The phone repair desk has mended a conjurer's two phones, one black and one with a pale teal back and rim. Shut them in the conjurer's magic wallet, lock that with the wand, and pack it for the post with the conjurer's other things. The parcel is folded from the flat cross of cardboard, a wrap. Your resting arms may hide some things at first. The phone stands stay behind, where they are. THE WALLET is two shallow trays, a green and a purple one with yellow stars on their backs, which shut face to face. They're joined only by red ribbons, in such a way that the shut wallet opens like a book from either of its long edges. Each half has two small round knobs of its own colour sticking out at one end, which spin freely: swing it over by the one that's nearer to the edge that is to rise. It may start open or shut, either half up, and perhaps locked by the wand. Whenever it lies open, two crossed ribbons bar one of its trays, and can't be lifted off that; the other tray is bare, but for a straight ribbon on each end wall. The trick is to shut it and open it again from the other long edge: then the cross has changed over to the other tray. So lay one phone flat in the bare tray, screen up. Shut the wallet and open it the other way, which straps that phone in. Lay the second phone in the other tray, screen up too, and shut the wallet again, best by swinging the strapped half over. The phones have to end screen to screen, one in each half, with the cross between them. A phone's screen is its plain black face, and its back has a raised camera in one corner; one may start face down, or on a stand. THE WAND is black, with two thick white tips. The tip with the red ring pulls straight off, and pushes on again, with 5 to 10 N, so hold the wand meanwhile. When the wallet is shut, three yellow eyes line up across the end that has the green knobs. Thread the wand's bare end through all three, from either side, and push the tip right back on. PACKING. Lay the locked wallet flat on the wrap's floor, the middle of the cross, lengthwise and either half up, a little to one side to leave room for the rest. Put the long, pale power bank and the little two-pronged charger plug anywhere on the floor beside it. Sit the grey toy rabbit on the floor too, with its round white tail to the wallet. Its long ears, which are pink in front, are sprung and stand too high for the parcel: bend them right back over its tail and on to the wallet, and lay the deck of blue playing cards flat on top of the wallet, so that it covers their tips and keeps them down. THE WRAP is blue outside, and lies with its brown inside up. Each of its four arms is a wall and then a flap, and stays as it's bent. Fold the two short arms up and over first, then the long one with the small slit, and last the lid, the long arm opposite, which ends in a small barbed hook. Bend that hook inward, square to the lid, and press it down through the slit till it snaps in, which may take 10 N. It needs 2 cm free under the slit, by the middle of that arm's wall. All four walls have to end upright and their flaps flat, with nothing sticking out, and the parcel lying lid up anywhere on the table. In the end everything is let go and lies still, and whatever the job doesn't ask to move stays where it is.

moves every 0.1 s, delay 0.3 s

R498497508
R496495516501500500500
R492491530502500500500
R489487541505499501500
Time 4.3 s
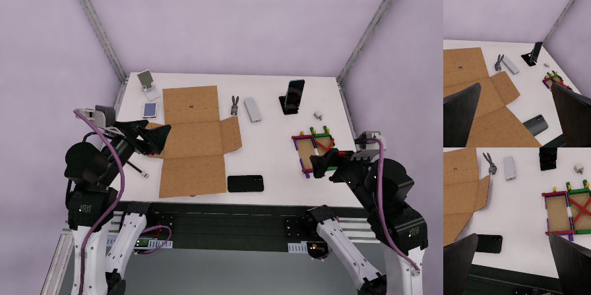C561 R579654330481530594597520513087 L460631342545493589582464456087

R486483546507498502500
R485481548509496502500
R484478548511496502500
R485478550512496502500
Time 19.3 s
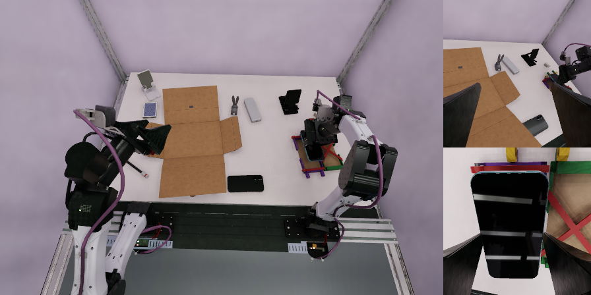C561 R599718377483592536598513513072 L460631342545493589582464456087

R493503491497499505490
R494503491497499505490
R494502491498499505490
R494502491498499505490
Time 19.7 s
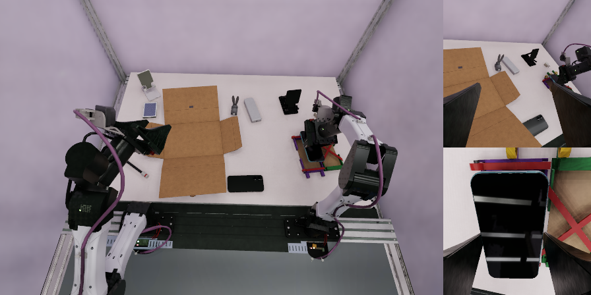C561 R599718376482592535598514513072 L460631342545493589582464456087

R494501491498499505490
R494501492498499505490
R494501492498499505490
R494501492498499505490
R494501492498499505490
R494501492498499505490
R494501492498499504490
R495502493499499503490
R496502495
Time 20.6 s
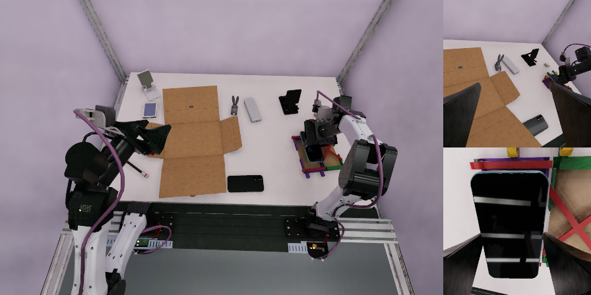C561 R599719376482592534598515513072 L460631342545493589582464456087

R497502496
R498501496
R499501497
R499501497
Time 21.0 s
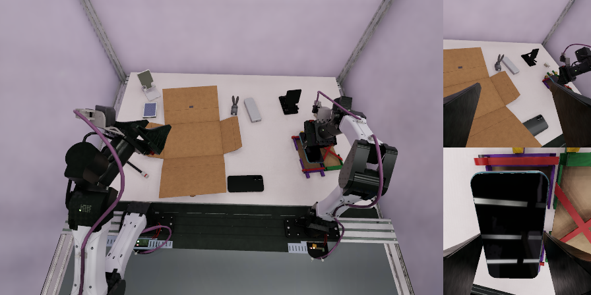C561 R598719375479592533598518513072 L460631342545493589582464456087

R499501497
R499501497
R499501497
R499500497
R499500498
hold
R500498500
R500497500
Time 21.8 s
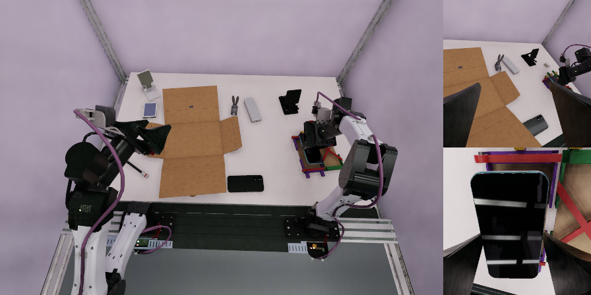C561 R597719374478592532597518513072 L460631342545493589582464456087

R500497500
R500499501
R500500501500500500490
R500503501499500500490
R501505501498500501490
R501509502497500501490
R501513502495500501490
R501514503495500501490
R501512504496500501490
R501507505
